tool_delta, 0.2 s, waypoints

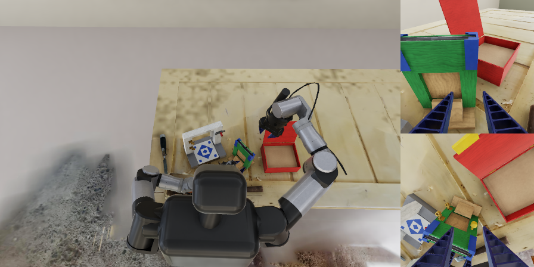R 319 1027 603, -9 98 17, 85 17 -50, 43. L 204 1152 487, 78 21 59, 60 2 -80, 43. Camera 1269, -1 86 51, 100 2 0

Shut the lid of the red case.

R531500490504505535501 L500500500500500500501
